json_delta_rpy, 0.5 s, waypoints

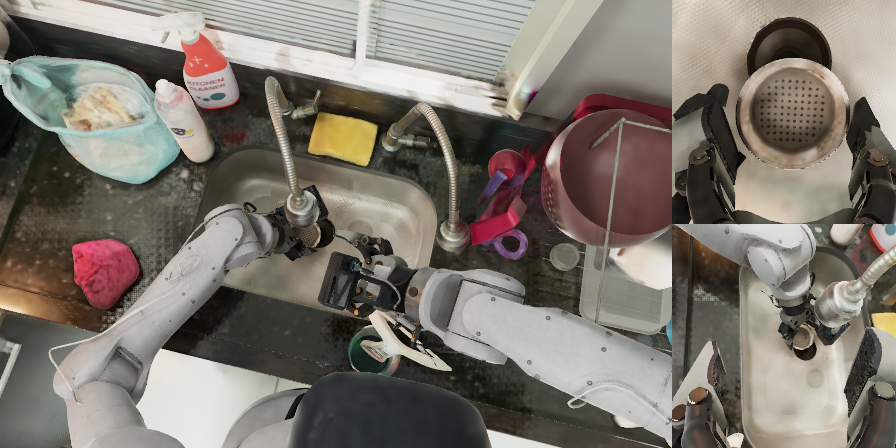R 337 84 252, 17 83 -53, 98 -7 20, 89. L 453 179 -113, 33 -40 -86, -77 -64 0, 76. Camera 187 44 1094, 24 6 -97, 23 -97 0

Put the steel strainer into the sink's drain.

{"right": {"rotation": {"roll": 0.1, "pitch": 0.0, "yaw": 0.1}}, "left": {"position": {"x": 23.0, "y": -26.1, "z": -9.3}, "rotation": {"roll": -0.2, "pitch": 0.6, "yaw": 0.0}, "grip": 0.29}}
